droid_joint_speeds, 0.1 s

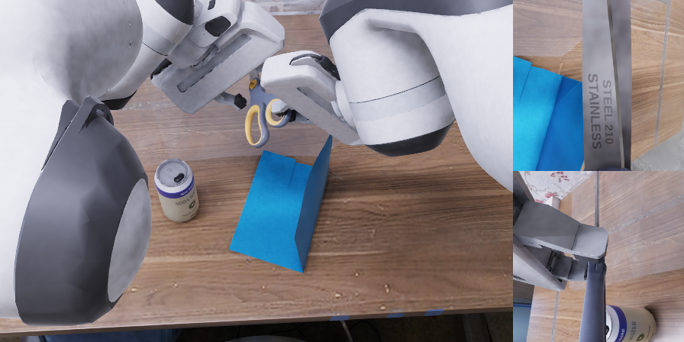R joints -9 -10 23 -146 87 140 -2, 473 -70 286, 34 71 -62, 1 -66 -75, 10. L joints -35 20 21 -110 -57 111 66, 542 -30 255, -22 -66 -71, 0 -73 68, 49. Camera 9 17 863, 54 -5 -84, -10 -100 0

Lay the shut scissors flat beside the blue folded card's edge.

[0.00, 0.01, -0.01, 0.00, 0.02, -0.03, -0.02, 1.00, -0.02, -0.01, 0.00, -0.01, -0.01, 0.02, -0.02, 0.37]
